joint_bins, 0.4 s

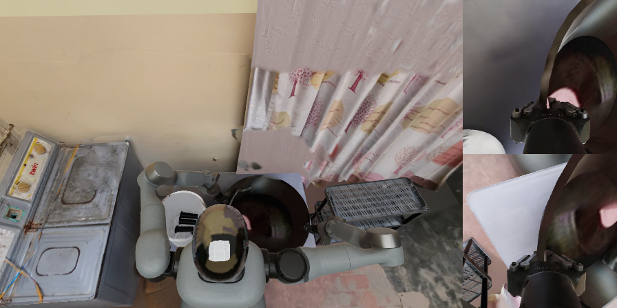R joints -153 -12 54 89 -58 14 12, 320 -444 78, 30 35 -89, 26 87 43, 13. L joints -16 -73 109 -70 -148 32 -1, 445 -9 81, -11 -41 -91, -26 -87 42, 12. Camera -176 -17 1560, 56 0 -83, 2 -100 2

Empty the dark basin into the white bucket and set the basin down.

128 128 128 128 128 128 128 0 128 128 128 128 128 128 128 0
